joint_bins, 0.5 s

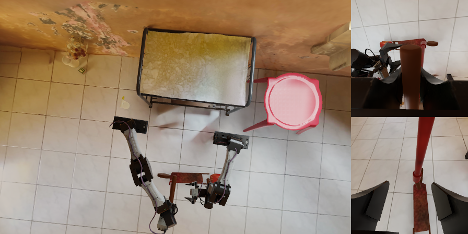R joints 172 184 91 50 69 48, -402 -103 -261, -13 96 -24, 99 10 -11, 87. L joints -146 147 115 -32 6 37, -464 -8 -31, -43 -15 -89, 3 98 -18, 26. Camera -4 5 1546, 6 3 -100, 15 -99 -2

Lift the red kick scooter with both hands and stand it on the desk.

100 169 174 212 131 38 255 128 126 128 127 128 128 0
